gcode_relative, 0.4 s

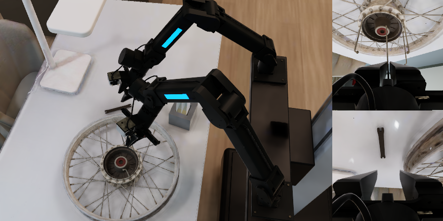R 534 -124 101, 49 32 -81, -44 89 9, 40. L 442 132 210, 44 54 -71, -77 64 0, 1. Camera 246 607 1218, 8 -52 -85, -99 -15 0

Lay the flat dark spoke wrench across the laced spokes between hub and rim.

T1 G91 G1 X4.5 Y-3.2 Z-47.0 A-2.5 B-1.4 C2.2 S40.1
T2 G91 G1 X0.1 Y0.6 Z-17.0 A0.3 B0.1 C0.1 S0.0
